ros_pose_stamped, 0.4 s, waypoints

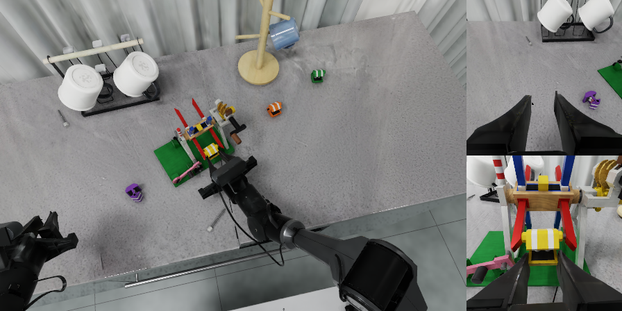R 445 -10 55, 89 38 -26, 40 -92 1, 30. L 326 339 178, 82 0 -57, 1 -100 1, 25. Camera 141 -2 759, 39 -7 -92, -20 -98 -1
right_pose: {position: {x: 0.4449, y: -0.0099, z: 0.0546}, orientation: {x: -0.775, y: -0.165, z: -0.598, w: 0.119}}
right_gripper: {position: 0.0297}
left_pose: {position: {x: 0.3264, y: 0.3390, z: 0.1781}, orientation: {x: 0.886, y: 0.004, z: 0.464, w: 0.001}}
left_gripper: {position: 0.0246}

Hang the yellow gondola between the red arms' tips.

right_pose: {position: {x: 0.4459, y: -0.0097, z: 0.0574}, orientation: {x: -0.794, y: -0.055, z: -0.600, w: 0.080}}
right_gripper: {position: 0.0000}
left_pose: {position: {x: 0.3260, y: 0.3390, z: 0.1784}, orientation: {x: 0.886, y: 0.005, z: 0.463, w: -0.002}}
left_gripper: {position: 0.0255}
